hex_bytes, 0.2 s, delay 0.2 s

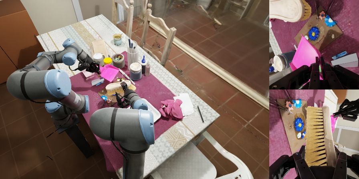R -80 912 726, -37 45 81, -31 -89 35, 68. L -272 921 883, 51 86 -4, -86 51 -4, 6. Camera 1082, 0 79 62, 100 0 0

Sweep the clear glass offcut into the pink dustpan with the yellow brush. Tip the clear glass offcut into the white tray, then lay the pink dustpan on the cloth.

7F282787680F8377A8AD47DD8867D07F4827853FFF
